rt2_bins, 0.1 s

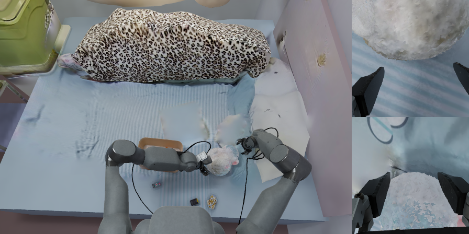R 555 -386 77, 13 12 -98, -89 -42 -17, 61. L 428 -157 92, 18 -39 -90, -90 -43 0, 81. Camera 49 10 1413, 48 2 -88, 4 -100 0

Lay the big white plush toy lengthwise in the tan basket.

0 127 129 125 128 129 128 101 129 125 120 128 129 128 46
